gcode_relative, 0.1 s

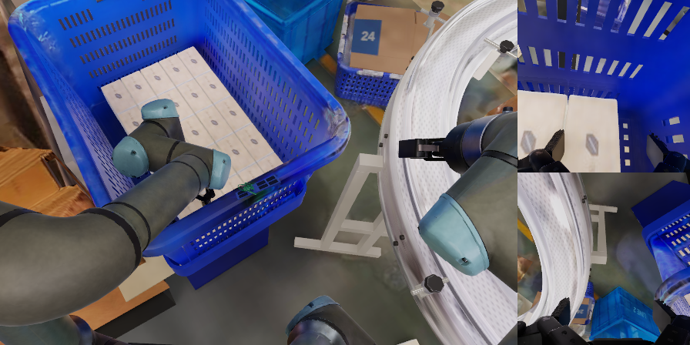R 374 -280 420, 49 1 -87, -2 100 1, 88. L 369 189 48, -50 -17 -85, -59 78 19, 87. Camera 13 4 987, 48 2 -88, 4 -100 0

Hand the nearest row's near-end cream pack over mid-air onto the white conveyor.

T2 G91 G1 X0.2 Y-0.4 Z-1.1
